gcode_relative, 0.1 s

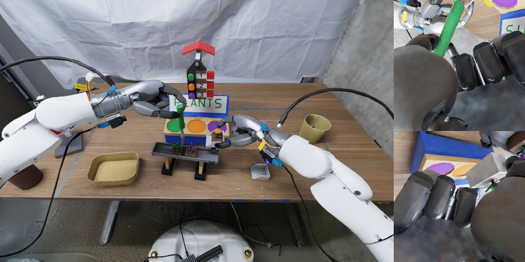R 442 -41 153, 2 61 -79, -100 5 1, 49, tips -74 -137 221, -75 -199 222, -31 -144 124, -10 -148 122, 4 -150 110. L 421 74 286, -24 -82 -53, 96 -28 0, 13, tips -47 149 222, -46 172 223, -23 143 133, -4 147 129, 10 155 118. Camera 42 15 612, 69 3 -73, 3 -100 -1

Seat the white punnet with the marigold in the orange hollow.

T1 G91 G1 X6.1 Y3.4 Z0.4 A0.0 B-0.2 C0.2 S31.9
T2 G91 G1 X0.7 Y0.9 Z1.1 A0.0 B0.0 C0.0 S0.0
